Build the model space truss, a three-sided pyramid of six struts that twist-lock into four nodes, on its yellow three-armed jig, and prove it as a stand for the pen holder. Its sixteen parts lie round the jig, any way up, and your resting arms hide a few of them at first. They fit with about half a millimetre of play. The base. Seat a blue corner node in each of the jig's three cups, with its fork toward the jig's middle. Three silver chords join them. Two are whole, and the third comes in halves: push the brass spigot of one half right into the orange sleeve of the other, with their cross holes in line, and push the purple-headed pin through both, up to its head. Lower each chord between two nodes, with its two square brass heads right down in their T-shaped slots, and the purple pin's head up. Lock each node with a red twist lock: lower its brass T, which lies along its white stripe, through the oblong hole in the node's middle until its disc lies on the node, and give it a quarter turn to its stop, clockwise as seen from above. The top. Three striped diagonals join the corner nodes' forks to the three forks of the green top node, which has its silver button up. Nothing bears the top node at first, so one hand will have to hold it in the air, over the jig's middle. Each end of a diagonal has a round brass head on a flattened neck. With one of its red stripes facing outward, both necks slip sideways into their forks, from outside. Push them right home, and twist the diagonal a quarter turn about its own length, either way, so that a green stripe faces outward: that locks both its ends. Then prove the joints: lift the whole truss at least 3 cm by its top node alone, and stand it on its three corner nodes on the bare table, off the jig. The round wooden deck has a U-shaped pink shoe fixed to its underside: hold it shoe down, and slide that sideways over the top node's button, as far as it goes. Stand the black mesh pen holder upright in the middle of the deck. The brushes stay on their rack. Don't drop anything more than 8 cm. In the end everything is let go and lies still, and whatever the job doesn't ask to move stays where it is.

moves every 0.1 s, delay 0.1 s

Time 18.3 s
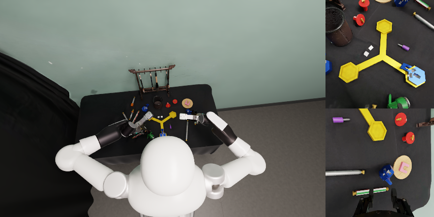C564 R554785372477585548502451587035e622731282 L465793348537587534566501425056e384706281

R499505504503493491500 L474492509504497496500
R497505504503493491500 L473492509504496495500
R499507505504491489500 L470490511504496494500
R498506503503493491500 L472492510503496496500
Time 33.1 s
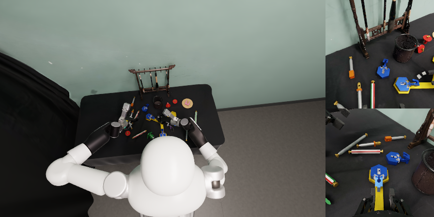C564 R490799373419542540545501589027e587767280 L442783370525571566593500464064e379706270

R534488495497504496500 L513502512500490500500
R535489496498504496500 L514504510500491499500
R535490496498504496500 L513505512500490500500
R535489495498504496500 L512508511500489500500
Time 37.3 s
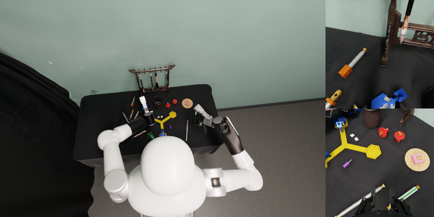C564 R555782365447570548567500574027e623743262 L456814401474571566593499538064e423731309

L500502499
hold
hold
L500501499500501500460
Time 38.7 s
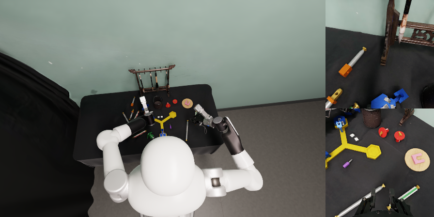C564 R555782365447570548567500574027e623743262 L458806398478571567595500531048e418727308

L516468488502517499490
L518477483501519499490
L516479484500519500490
L517481484501519500490
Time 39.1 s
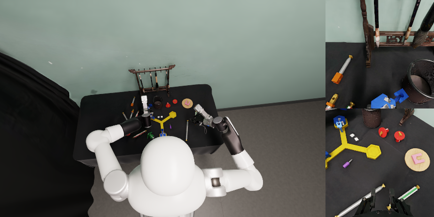C564 R555782365447570548567500574027e623743262 L466797392498571570600499504048e408720305

L517484484501519500490
L517489483500519500490e482494489
L517489484501519500490e483495489
L517492483501519499490
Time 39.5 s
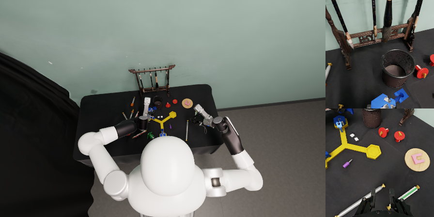C564 R555782365447570548567500574027e623743262 L475793384518571568597499475048e401716301

L517494482500519500490
L516495483500519500490
L518495484501519500490
L516497483501518500490
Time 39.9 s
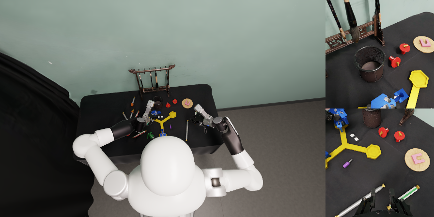C564 R555782365447570548567500574027e623743262 L483793377537571560585499448048e398713298

L517497482501519500490
L517498483500519500490
L517498484500519500490
L516497485501519500490
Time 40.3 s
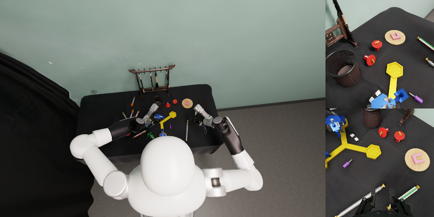C564 R555782365447570548567500574027e623743262 L490792369553571547567499425048e397711298

L517497485501518500490e501499501
L518498485501518500490e504500503
L519498484500519500490
L518499484501519500490
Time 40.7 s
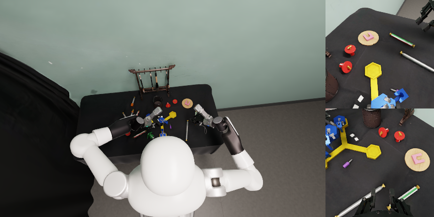C564 R555782365447570548567500574027e623743262 L497793362563571532546499411048e398710299

L518499485501519500490
L518502484500519500490
L518501485501519500490
L518504484501519500490
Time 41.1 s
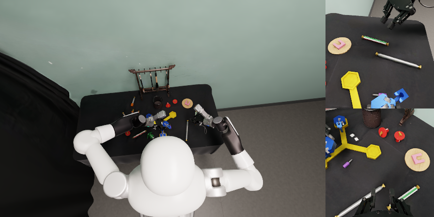C564 R555782365447570548567500574027e623743262 L506794353570570510515499401048e404709304

L519505484501519500490
L519509483501519500490
L519512483500519500490e523512512
L519518482500519500490e526516512
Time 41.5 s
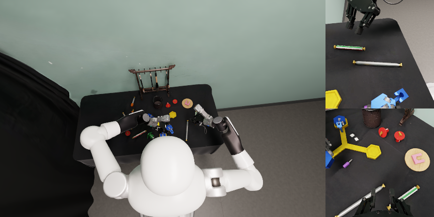C564 R555782365447570548567500574027e623743262 L513798346570571491486500401048e413711309

L520519483500519499490
L512512490500511500490
L509512493500508501490
L509514492500510500490
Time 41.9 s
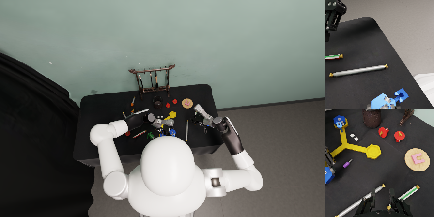C564 R555782365447570548567500574027e623743262 L517803342568571479471500404048e420715312

L511515490500510500490
L508511494500506500490
L505509497
L501509499
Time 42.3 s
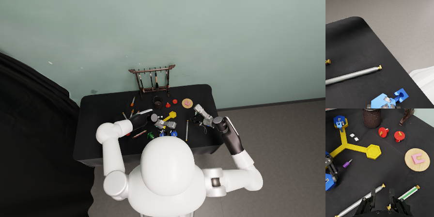C564 R555782365447570548567500574027e623743262 L521809339565571473462500408048e426718314

L500509500
L501507501
L501507500
L501507500
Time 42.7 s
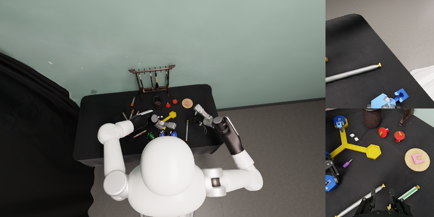C564 R555782365447570548567500574027e623743262 L520812339565571473462500408048e427720314

L501507500
L501504501
hold
hold
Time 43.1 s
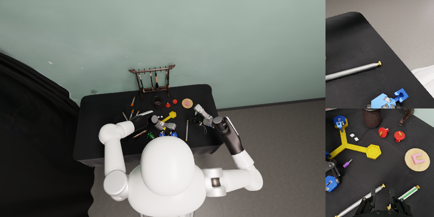C564 R555782365447570548567500574027e623743262 L520814339565571473462500408048e428722314

hold
hold
R495500496500493499537 L501499500500501500514
R490500493499486498537 L501500500500501500509
R492500494500486497525 L494487504500500500507
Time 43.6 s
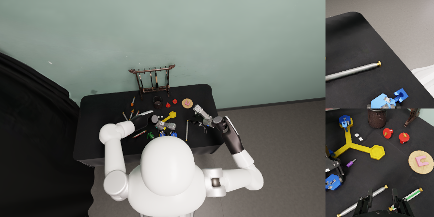C564 R552782362442571540557500582060e623741265 L520813339565571472461500408056e427720314

R492498496501487498507 L486474506
R494500496500490498500 L486472509
R495500497500490498500 L480480509501494500500
R493500495500488499500 L472484509500489500500
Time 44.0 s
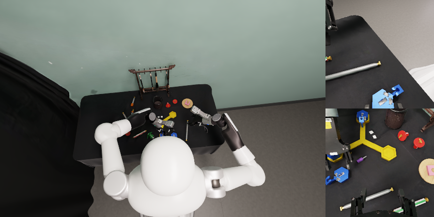C564 R549782360437572530542499591063e624738269 L513805341567571476466500406056e419715312

R494499496500490499500 L471487508500490500500
R493500496500489498500 L471489508500489500500
R491501495501488498500 L468490508500486500500
R492500497501490499500 L470492507500488500500e468497480
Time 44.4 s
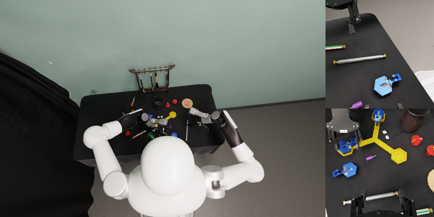C564 R546782358435573520528498596063e622738273 L502801344570571487481501402056e408712306

R492502496500489499500 L470492506500488500500e470498479
R491503495500488499500 L469490507500486499500
R492503496500490499500e498493513 L472491507499488499500
R493504496500490499500e499491514 L472491507500488500500
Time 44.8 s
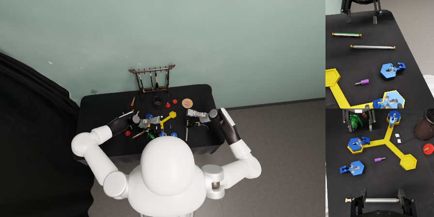C564 R542783355433574509511498599063e620738278 L490798347571570499499500400056e396710297

R494506496500488498500 L468490508500486500500
R493505496500489498500 L471491507500488500500
R491506496500489499500 L471492507500488500500
R491509495500488499500e495493515 L469490507500487500500
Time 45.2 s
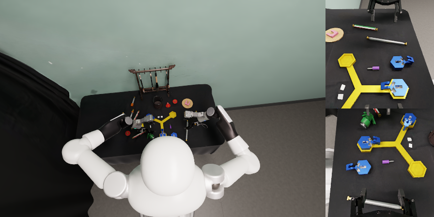C564 R539786352434575496492498600063e618736284 L477794350569571514520501402056e388707287

R492508496500490499500e498489514 L471492506500488500500
R495508497501490498500 L471492506500488499500e484501475
R493511495501488498500 L468491507499486500500
R492511495500489498500 L472492507499488500500
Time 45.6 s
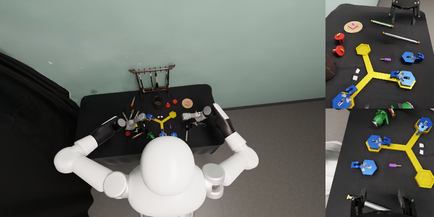C564 R536790350437577487478497597063e616735289 L465791353566571526536500407056e382706278

R491511495499489499500e493493516 L473491507500489499500
R491512495500488499500e492490518 L468489509501486499500
R494511497501490498500 L471490507500488500500
R493511496500490498500 L473490506500488500500
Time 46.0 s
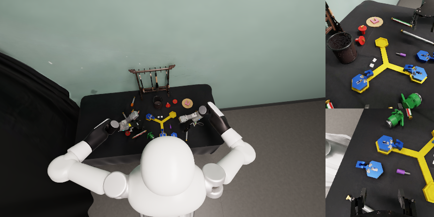C564 R533795348442578476460498592063e611734296 L452788355560571538554500416056e378706268

R492513495500489498500 L472490508501487500500
R493511495500489499500 L473491507500489500500
R496505497500494499500 L485494504500494500500
R498505499500496499500 L488494504501495500500
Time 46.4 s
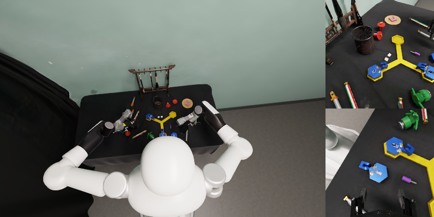C564 R530798346446578470450499587063e608732301 L444785357554571545564500423056e376705263

R497506498500495499500e495489511 L487494503500494499500
R496506497499495499500e494487511 L487494504500494499500
R499504500500496499500 L490495504500495500500
R498503500501497499500 L492496503500496500500
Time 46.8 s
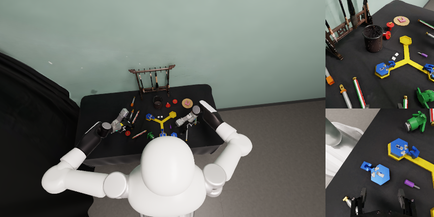C564 R529801345449579466444500583063e606728304 L438784359550571549570500429056e376705259

R498504499500497499500 L494496502
R498503498500497500500e496488508 L494497502501497500500
R499504499500497500500e497485509 L493497502501497500500
R502503501501497498500 L494497501500497499500
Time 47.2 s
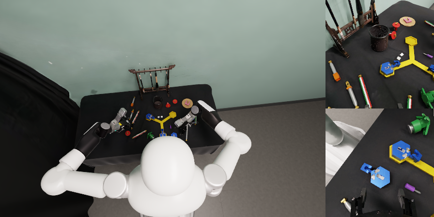C564 R528802344450579463441500580063e604727306 L436783359548570552573500431056e375705258

L496497501
L498498501
Re499494502
Re499494502
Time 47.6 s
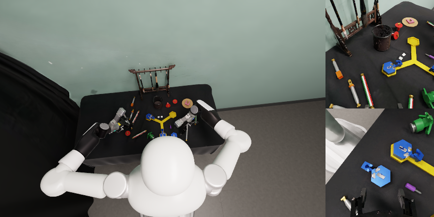C564 R528802344451579463440500580063e604725307 L434783359548570552574500433056e375705257

hold
hold
hold
hold
hold
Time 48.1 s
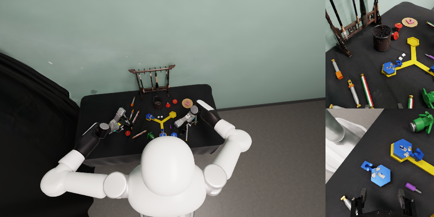C564 R528802344452579463440500580063e604724308 L435782359548570553574500433056e375705257

hold
hold
hold
R494510495
R490518491
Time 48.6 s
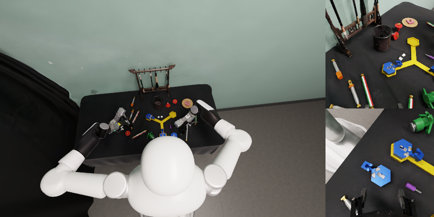C564 R527804344451579464440499580063e603724308 L435782359548570553574500433056e375705257

R490520487
R493513491e495497505
R494511493e495494506
R496509496
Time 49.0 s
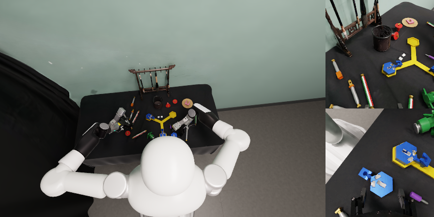C564 R524810341451579464440500580063e602725309 L435782359548570553574500433056e375705257

R496508496
R496507496
R497507496
R497507496e496496504
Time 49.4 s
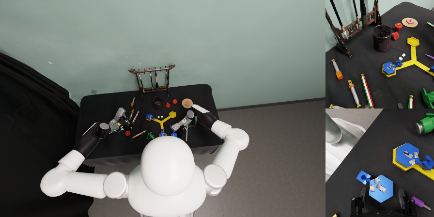C564 R522813339451579463440500580063e600724310 L435782359548570553574500433056e375705257

R497508496e495494505
R499505498
R500502500
hold
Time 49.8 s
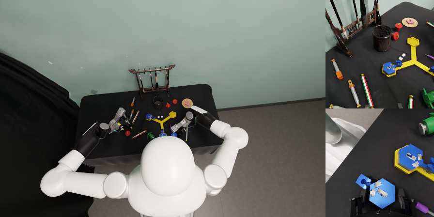C564 R521814338451579463439500580063e599724311 L435782359548570553574500433056e375705257

hold
hold
R500500500500500500460
R500500500500500500460
R500500500500500500460
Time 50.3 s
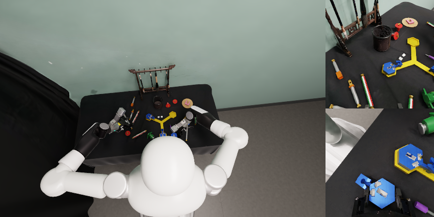C564 R521814338451579463440500580048e599724311 L435782359548570553574500433056e375705257

R500500500500500500460
R500500500500500500460
R500500500500500500460
hold
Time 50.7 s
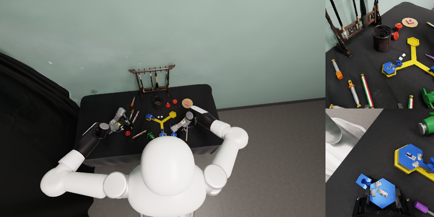C564 R521813338451579463440500580048e600722310 L435782359548570553574500433056e375705257

hold
R500484503500502500490
R500467507500504500490
R499473519501510501490
R499489527501516501490
R501499528500518500490
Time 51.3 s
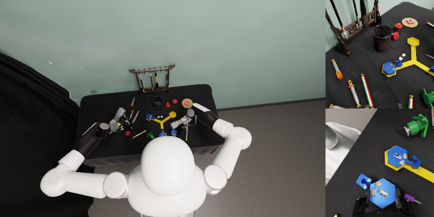C564 R520806346446579473455500589048e602720309 L435782359548570553574500433056e375705257

R501500528500518500490
R500500528500518500490
R500500528500518500490
R500500528500518501490
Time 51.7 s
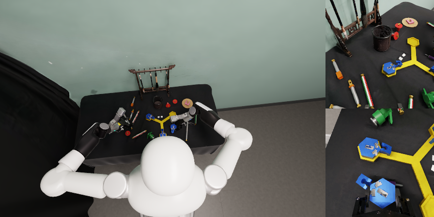C564 R520806358440579488480500598048e603721309 L435782359548570553574500433056e375705257

R500500528500518501490
R501500528500518500490
R500500528500518500490
R499500528500518500490
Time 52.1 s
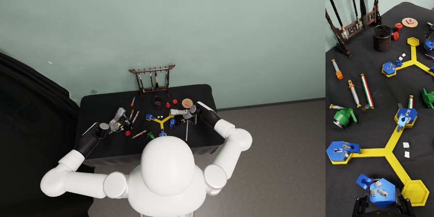C564 R520806369439579503504499600048e603722308 L435782359548570553574500433056e375705257

R499500527500518501490
R499500515500510501490
R500501512499508500490
R499500517499511500490
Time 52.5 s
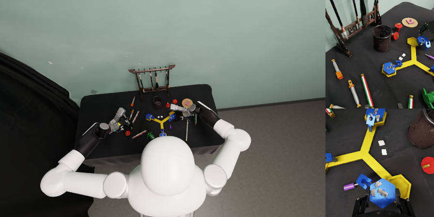C564 R520806379441579515525500597048e602724309 L435782359548570553574500433056e375705257

R498499517500511500490
R499500509500506500490
R499503506500504501490
R499505507500504501490
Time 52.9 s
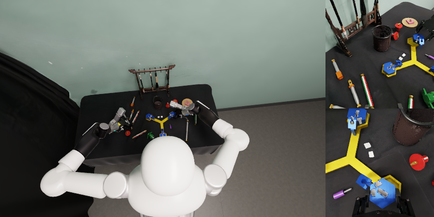C564 R520807383443579521535500594048e601726309 L435782359548570553574500433056e375705257

R499506505500504500490
R499505505500504500490
R499505505500503500490
R499505505500503500490
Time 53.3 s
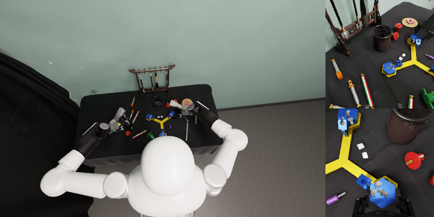C564 R520809385444579524539499592048e600727309 L435782359548570553574500433056e375705257

R499505505500503501490
R500503503
hold
hold
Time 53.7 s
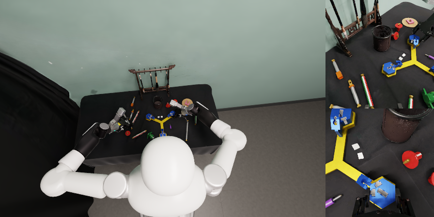C564 R520810386444579525541500591048e599728310 L435782359548570553574500433056e375705257

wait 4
R500501499
R500502498499500499490
R500503499
R500504499
R501504499
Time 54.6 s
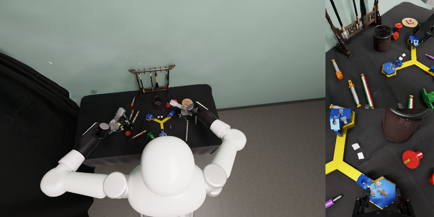C564 R519811386444579525541500591048e598728310 L435782359548570553574500433056e375705257

R501505499
R500504499
R500503499
hold
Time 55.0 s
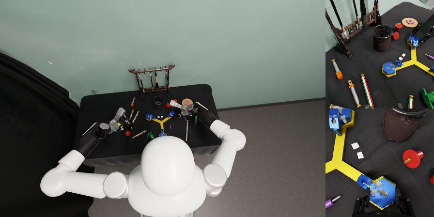C564 R520812386445579525542500591048e598729310 L435782359548570553574500433056e375705257

hold
hold
hold
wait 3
R500500499500500500514 L497500507496496503472
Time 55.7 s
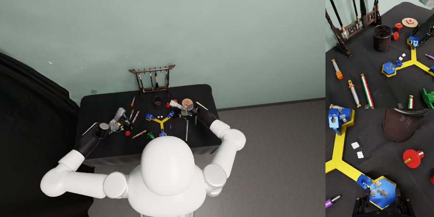C564 R520812386445579525541500591048e598729310 L435782359548570553574500433056e376704258

R500500499500500500508 L494500514492491505472
R506487497500500500506 L497497517492491505482
R512473494 L497499515492493505500
R511471497 L498499512495495504500
